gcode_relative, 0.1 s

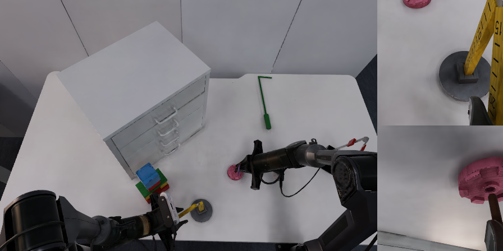R 275 -169 60, 11 59 -80, -98 19 1, 6. L 112 34 93, 28 -71 -65, -93 -36 0, 29. Camera -11 6 892, 48 0 -88, -1 -100 -1

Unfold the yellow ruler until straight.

T1 G91 G1 X0.0 Y0.0 Z0.0 A0.0 B0.0 C0.0 S0.0
T2 G91 G1 X-0.4 Y0.0 Z-0.4 A0.0 B0.0 C0.0 S30.4
